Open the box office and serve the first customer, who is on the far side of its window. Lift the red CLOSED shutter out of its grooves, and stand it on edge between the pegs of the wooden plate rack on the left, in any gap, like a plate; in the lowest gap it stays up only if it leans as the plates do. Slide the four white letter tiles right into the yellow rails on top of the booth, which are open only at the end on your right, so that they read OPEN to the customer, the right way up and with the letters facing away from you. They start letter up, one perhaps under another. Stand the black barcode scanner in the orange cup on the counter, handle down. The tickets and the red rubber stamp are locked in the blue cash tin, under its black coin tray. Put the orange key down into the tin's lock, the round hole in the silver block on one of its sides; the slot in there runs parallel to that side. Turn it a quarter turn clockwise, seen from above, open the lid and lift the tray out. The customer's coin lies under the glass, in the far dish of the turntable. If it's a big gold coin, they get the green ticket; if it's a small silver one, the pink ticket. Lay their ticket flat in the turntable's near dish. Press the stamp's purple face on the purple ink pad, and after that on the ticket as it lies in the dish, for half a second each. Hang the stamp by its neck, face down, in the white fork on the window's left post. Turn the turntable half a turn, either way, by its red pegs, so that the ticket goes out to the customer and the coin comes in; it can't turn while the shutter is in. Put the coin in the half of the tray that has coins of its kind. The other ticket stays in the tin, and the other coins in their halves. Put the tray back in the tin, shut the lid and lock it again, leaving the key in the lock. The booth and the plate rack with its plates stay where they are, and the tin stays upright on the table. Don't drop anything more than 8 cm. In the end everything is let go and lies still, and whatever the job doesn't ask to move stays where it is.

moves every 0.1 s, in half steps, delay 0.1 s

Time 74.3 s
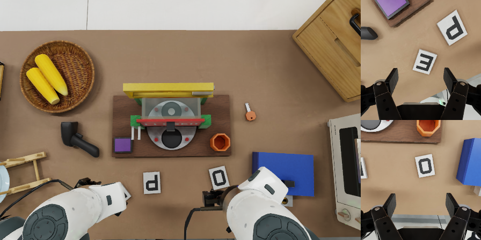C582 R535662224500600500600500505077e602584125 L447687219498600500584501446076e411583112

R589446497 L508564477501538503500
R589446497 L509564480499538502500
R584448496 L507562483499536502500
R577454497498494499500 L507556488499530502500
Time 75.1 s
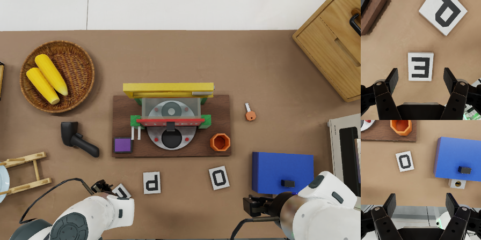C582 R555650223499600500600501505077e607585115 L448702213499600500567501426076e410582114

R540476506500494496500 L501502507
R536478509500494496500 L501502507
R535480508498496495500 L502502505
R534480510498496495500 L502500505
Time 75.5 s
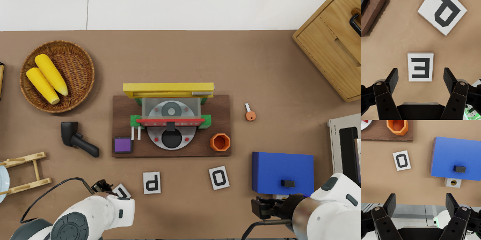C582 R558648223499600500600501505077e608586113 L448702214499600501566501425076e410582114

R534480510498496495500 L502498505
R531480510500494496500 L501496507
R526484510500494496500 L499496506
R522486510500494496500 L500498504
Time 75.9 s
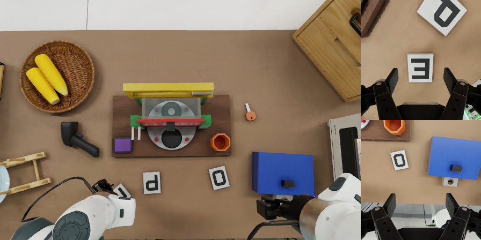C582 R561646223499600500600501505077e608586113 L449702214498600501566502425076e411582115

R518488508499494497500
R518490508499496497500
R517490510497496496500
R516490509497496496500
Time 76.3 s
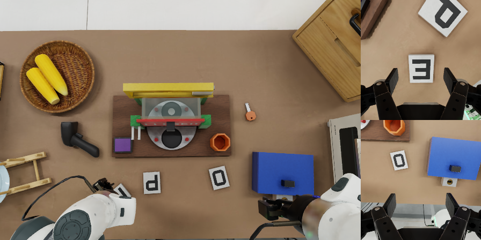C582 R561646223499600500600501505077e608586112 L449702215498600501565502424076e411582116

R513492510
R507496508
R501500507
R499502506
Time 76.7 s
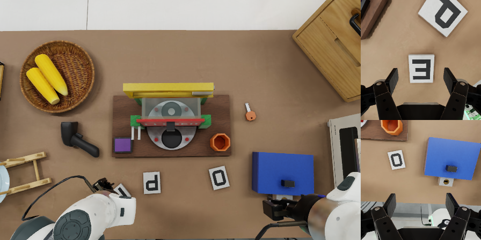C582 R563644224500600500600500507077e608586113 L449702215498600501565502424076e411582116

R498502503
hold
hold
hold
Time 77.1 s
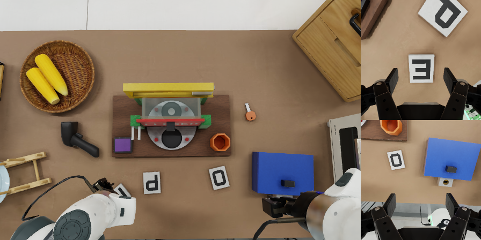C582 R563645224501600499600500507077e608585114 L449702215498600501565502424076e411582116

hold
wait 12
L498520499
L498544499
L497562501
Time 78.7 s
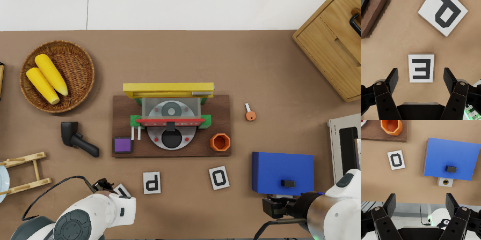C582 R563644224500600499600500507077e608586114 L449703214498600500566501425076e411582117

L499574502
L500572504
L502564505
L502548505
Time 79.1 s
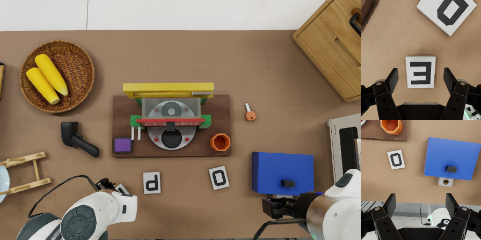C582 R563645224501600499600499507077e608586114 L448711214497600498566501425076e413581121

L502540505
L502534505
L502534505
L502536505
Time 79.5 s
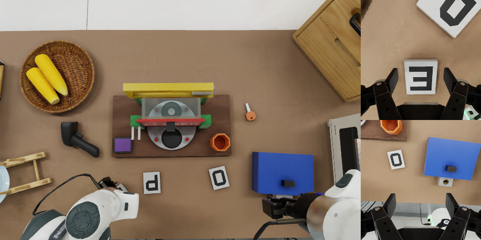C582 R563645224501600499600499507077e608586114 L448714214497600498566500425076e414581125

L501536503
L501536503
L501530503
L501524503
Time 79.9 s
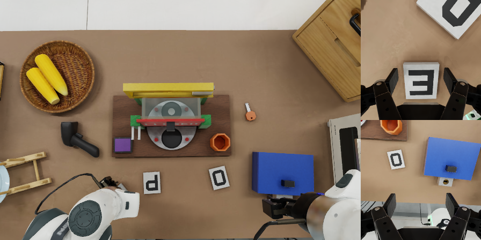C582 R563645224501600499600499507077e608586114 L448717214497600498566500425076e415581127

L501518503
L501514503
L501512503
L499508502
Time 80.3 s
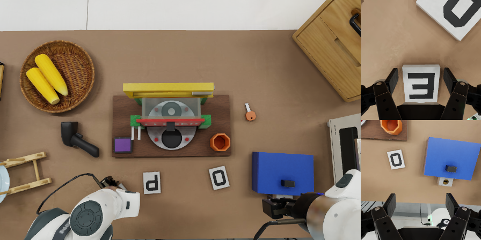C582 R563645224501600499600499507077e608586114 L448719214498600500566501425076e415581128

L499504502
hold
hold
hold
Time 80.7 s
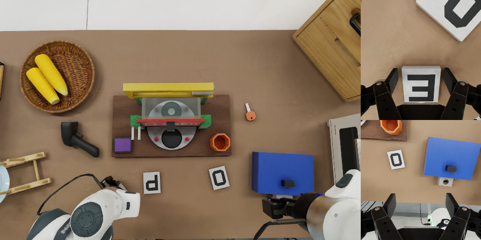C582 R563645224501600499600499507077e608586114 L448720214498600500566502425076e415581129

hold
R480500512498506512495 L500498500499500502460
R462500520494510527495 L500498500499500502460
R441500529489514540490 L500498500500500500460
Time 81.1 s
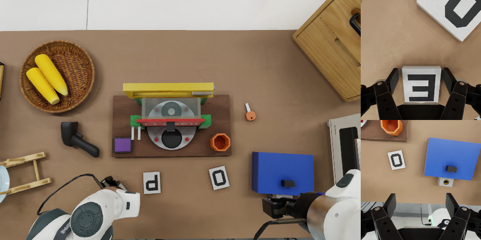C582 R562644225497600499600503505072e608585115 L448719214498600501566502425060e415581129

R430502536485518547494 L501500498500500500460
R425502541482518549489 L501500498500500500460
R420500545481518551494 L501500498500500500460
R419498547481518551489
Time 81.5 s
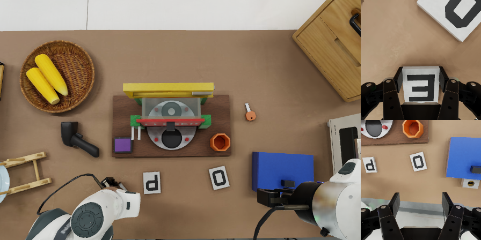C582 R554645228476597495597524497064e609585118 L448719214497600501566502425060e415581129

R418494548484518550494
R420492549484518550489 L500476500
R421492548485518551495 L500452500
R427492544487516548490 L509424505496494500490
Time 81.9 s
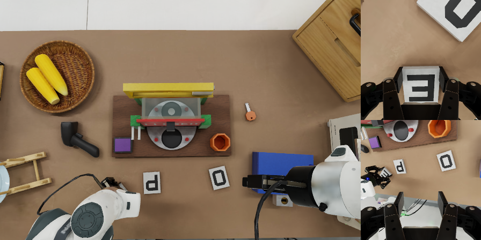C582 R541645234449585490585549481050e608584125 L448719215497600501566502425060e415581127

R434494541488514546495 L518400508492488498490
R445496533490510538495 L524402511492486498490
R444496535492510539494 L540408518487476495490
R440496538492512544494 L556420522480466491490
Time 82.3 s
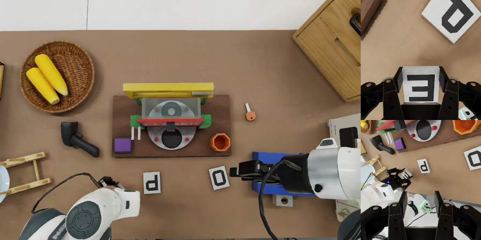C582 R533644239432573490572563471045e608583129 L450707217497600499570502429060e414581124

R452496533495508534494 L554442518480470491490
R451500535494510536494 L563446526477468492490
R445496538494512540495 L570450530474464490490
R455496532495510534495 L562460525477470492490
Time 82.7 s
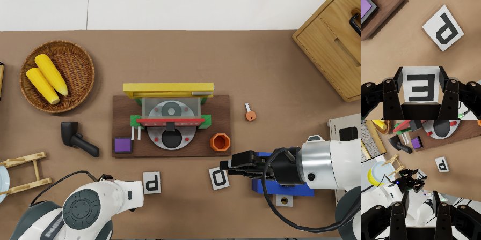C582 R525644242419558491557573463034e607583133 L456698220500600492581495442060e415581126

R470500525499506522500 L567456532475468491490
R486498517502502513500 L572450535474464490490
R492494514503500506500 L562456528477470492490
R494492510504500505500 L567450532475468491490
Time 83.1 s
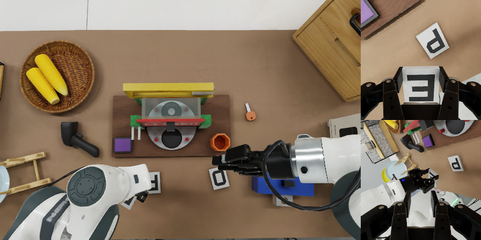C582 R522645244415552492551576459034e606583135 L463693223504599485589489455060e417581132

R494492510504500505500 L573446534474464490490
R495492509504500505500 L562454528476472489490
R496496507 L566448534476468489490
R499498506 L572444535475464488490
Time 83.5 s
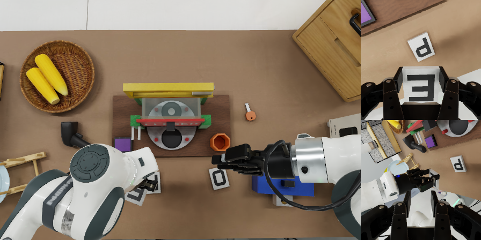C582 R522644245414551493549578460034e606583135 L470687227509597477594484471060e419582139

R500500504 L561452529478472490490
R498500503 L567446532476470489490
L572442535475466488490
L563450530477472487490
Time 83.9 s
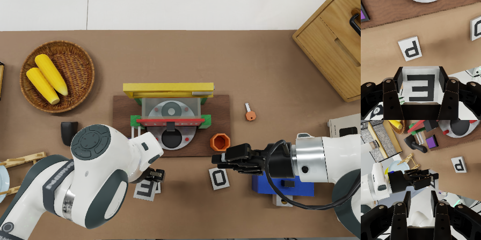C582 R522644245414550493549578461034e606583136 L479681232517594471597479491060e421583146

L566446534476468489490
L571440537475464488490
L560448531479472488490
L566442534477470487490
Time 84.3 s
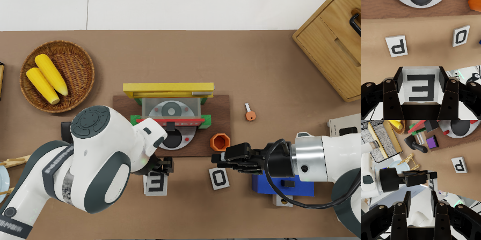C582 R522644246414550493549578461034e606583136 L486674236525591467597477510060e422585152

L571438537475466488490
L559446530479472488490
L559446533479474488490
L558448532479474488490
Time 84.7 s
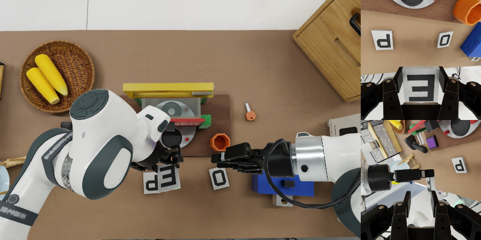C582 R522644246414550493549578461034e606583136 L494669240533587464593476527060e424587157

L557446529479474488490
L545456525483482490490
L541460521485484490490
L538462519487486490490
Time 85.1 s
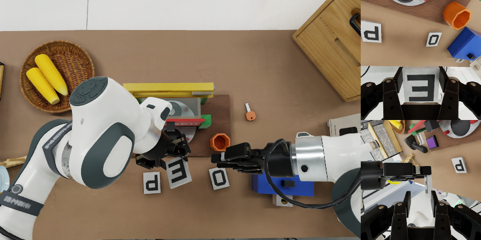C582 R522644246414550493549578461034e606583136 L499664243539585463589476539060e425588160

L534462517487488490490
L531464515489490491490
L530466512490492490490
L528468511490492490490
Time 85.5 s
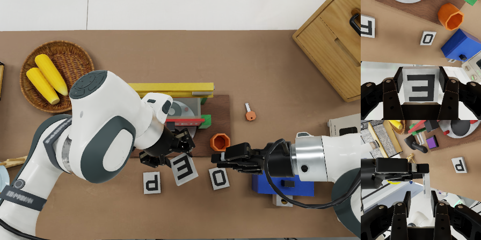C582 R522644246414550493549578461034e606583136 L502662245542583463586477546060e425589162

L528468511490492490490
L526468510491492491490
L523472508493496492490
L518476505493498492490
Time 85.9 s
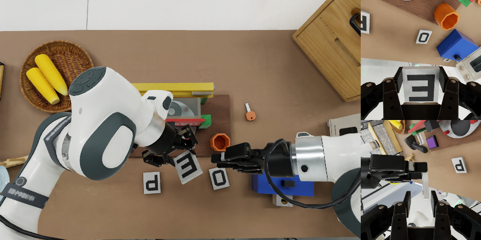C582 R522644246414550493549578461034e606583136 L504660247545581463583477551060e426590163

L516478504495500493490
L514480503495502493490
L514480503495502493490
L513480501495502493490
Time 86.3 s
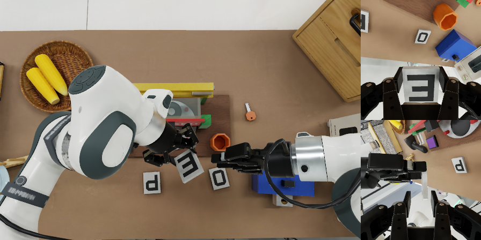C582 R522644246414550493549578461034e606583136 L505659247546581463582477552060e426590164

L510484503497502494490
L505490503
L501496503
hold
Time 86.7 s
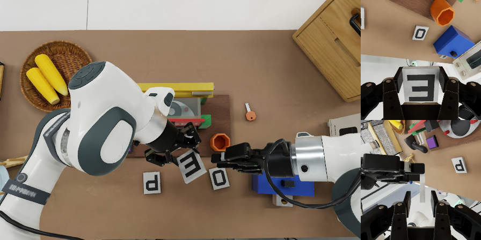C582 R522644246414550493549578461034e606583136 L506657247547579461582476552060e426591165

hold
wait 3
R487510499
R471520498
R447534496
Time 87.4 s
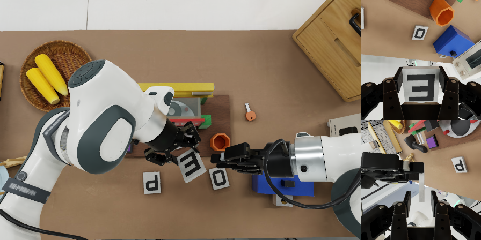C582 R520644245414551493549578461034e606583137 L506657247548579461582476552060e426591165

R435542498
R442542498
R450538500
R460532503
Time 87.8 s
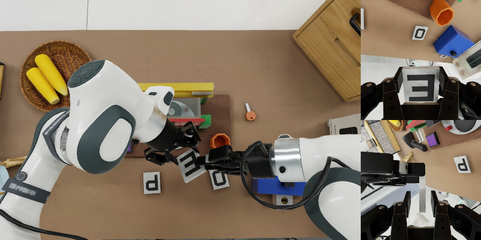C582 R512648244414551492550577460034e604583139 L506657247548579461582476552060e426591165

R468528505
R472524505
R481518505
R484516505
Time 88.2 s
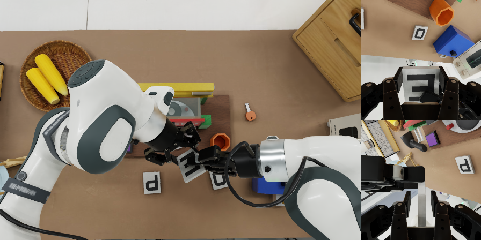C582 R507652243414551492549577459034e602583141 L506657247548579461582476551060e426591165

R484514505
R484516505
R481516505
R481518505
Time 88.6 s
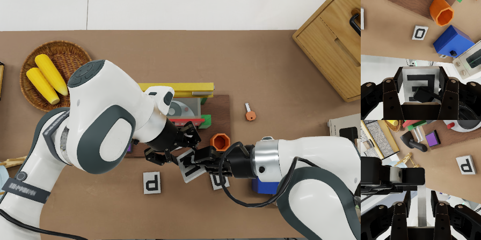C582 R504653243414551492549577459034e601583142 L506657247548579461582476551060e426591165

R485514506
R492512507
R496508507505498503500
R498506508505500503500
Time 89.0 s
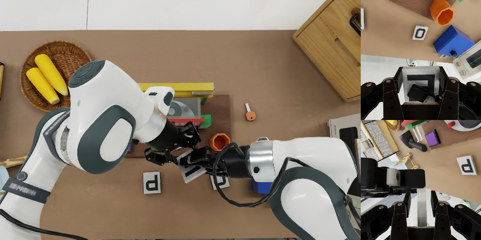C582 R503654243414551492549576459034e601584142 L506657247548579461582476552060e426591165

R498504508505500503500
R500504509505498503500
R501504507
R502504505
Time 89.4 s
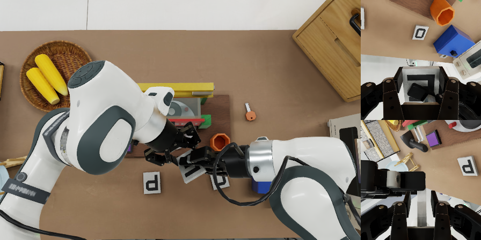C582 R503655243414550492549577460034e601584143 L506657247548579461582476552060e426591165

R502502505
R503500504
R501498503
hold
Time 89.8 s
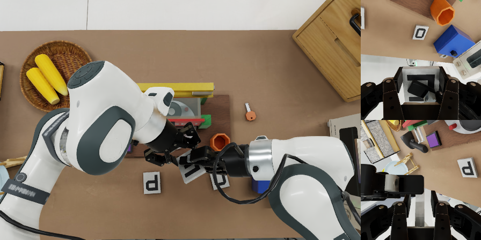C582 R503655244414550492549578461034e601584143 L506657247548579461582476552060e426591165

hold
hold
hold
R500500500500500500466
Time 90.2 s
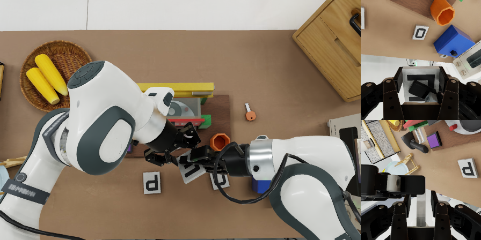C582 R503655244414550492549578461034e601584143 L506657247548579461582476552060e426591165

R500500500500500500466
R500500500500500500466
R499500497500500500482
R499500497500500500489
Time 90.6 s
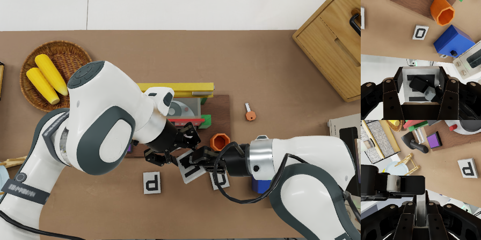C582 R503655244414550492549578461010e601584143 L506657247548579461582476552060e426591165

R499500497500500500489
R499500497500500500489
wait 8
L502500501500500500517
L502500501500500500517
L502500501500500500517
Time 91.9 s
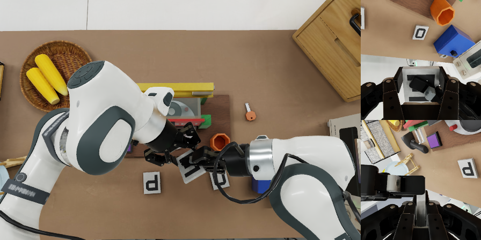C582 R503655244414550492549578461010e601584143 L506657247548579461582476551062e426591165

L502500501500500500512
R503500502
R507500504
R507500504
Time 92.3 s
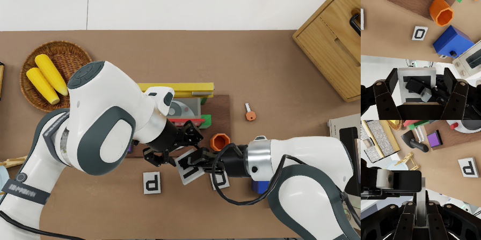C582 R502655243414550492549578461010e601584143 L506657247548579462582475552076e426591165

R505500503
R503500502
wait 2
L489482508
L477464517
R515506518492504498490 L456444526501502503500
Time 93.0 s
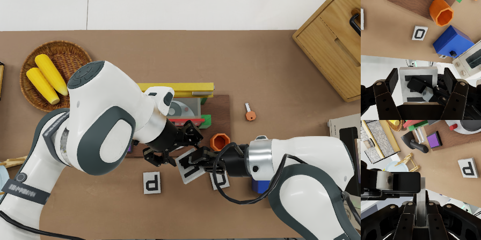C582 R502655244414550492549578461010e601584143 L506656248548579462582475552076e426591165

R527512533483508497490 L437432531503504504500
R526514535481510497490 L442442527502504505500
R532520545472510496490 L442488509509510512500
R533522555466510495490 L447534489514516519500
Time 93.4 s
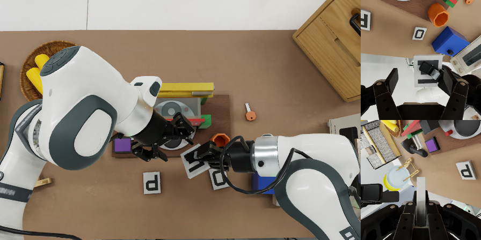C582 R507657248414550495546575454010e600584145 L499648252548580464582474551076e424590165

R535522561463510496490 L451560473518520521500
R538526567462510495490 L452576462520520522500
R538528567462510495490 L455582457524518523500
R538528567461508492490 L453586453526518523500
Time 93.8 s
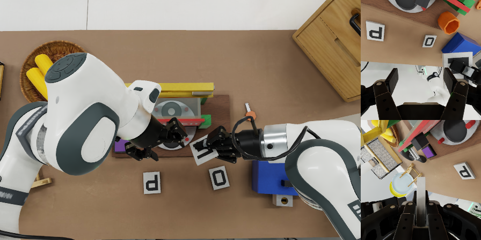C582 R513660257413549494542567438010e600585151 L494658249537587466588479542076e424589162

R526520549472504493490 L462562461520514518500
R525520550472504493490 L459562459520514518500
R528522552467506493490 L456566460522514519500
R536524559463508493490 L452580459525516521500
